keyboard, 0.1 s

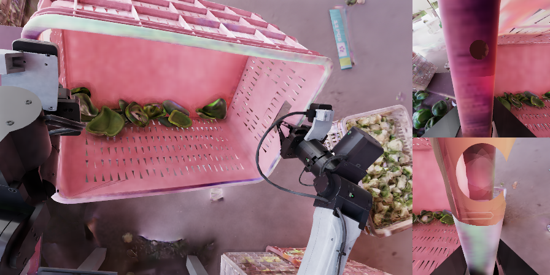R 313 565 148, -23 64 74, 97 23 11, 15. L -165 399 157, -18 48 86, 97 21 8, 16. Camera 850, 20 96 18, 98 -20 0

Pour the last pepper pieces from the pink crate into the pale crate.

R> x15 L> x16
